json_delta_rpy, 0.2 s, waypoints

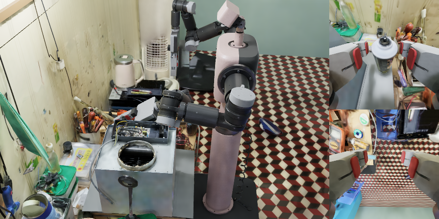R 339 -422 286, 0 1 -100, -2 -100 -1, 106. L 577 155 235, 82 2 -57, 6 -100 5, 103. Camera 123 1552 1344, 12 -82 -56, -99 -14 0

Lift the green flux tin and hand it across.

{"right": {"position": {"x": 0.0, "y": -0.1, "z": 0.0}, "rotation": {"roll": 0.1, "pitch": -0.1, "yaw": 0.0}}, "left": {"position": {"x": -24.6, "y": -2.6, "z": 37.4}, "rotation": {"roll": -1.5, "pitch": 1.5, "yaw": -1.4}, "grip": 1.00}}
